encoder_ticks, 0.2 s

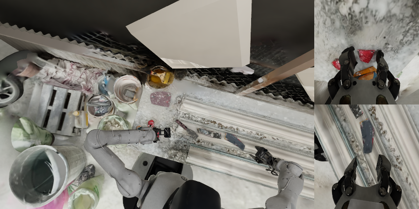R joints 39 -45 -95 -61 -42 -52 -55, 441 -425 118, 16 64 -76, 96 -28 -3, 58. L joints 0 -20 31 -125 27 -1 -42, 276 214 13, 13 -27 -95, -89 -45 0, 58. Camera 287 221 1438, 14 6 -99, 41 -91 0
2494,1534,965,1349,1570,1457,1423,58,2046,1818,2400,623,2357,2038,1573,58

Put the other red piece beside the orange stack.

2494,1534,965,1349,1570,1457,1423,59,2047,1818,2402,624,2364,2034,1578,61
